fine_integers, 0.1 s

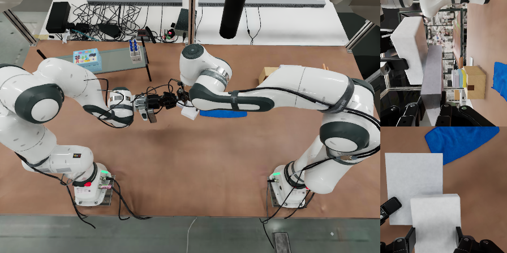R 268 4 317, 0 -1 -100, -49 -87 1, 59. L 335 52 270, 10 -100 2, 2 -1 -100, 25. Camera -204 25 1159, 40 -2 -91, 1 -100 2
26831,377,31713,30273,-7847,1,5918,33526,5247,27046,-872,21462,-21792,2475

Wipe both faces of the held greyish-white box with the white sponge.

27233,1160,30905,30332,-7974,-47,2000,33134,5542,26481,-1015,21805,-21748,3
